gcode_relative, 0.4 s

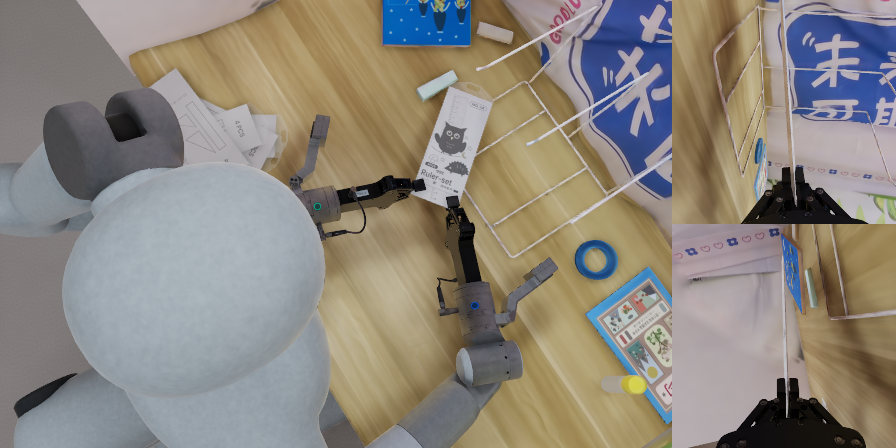R 376 34 95, 31 94 -13, -16 -8 -98, 4. L 341 85 97, 96 -26 -12, 15 9 98, 4. Camera 108 -74 1235, 8 14 -99, 88 -47 0

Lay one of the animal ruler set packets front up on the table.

T1 G91 G1 X0.0 Y0.0 Z0.0 A0.0 B0.0 C0.0 S0.0
T2 G91 G1 X0.0 Y0.0 Z0.0 A0.0 B0.0 C0.0 S25.9
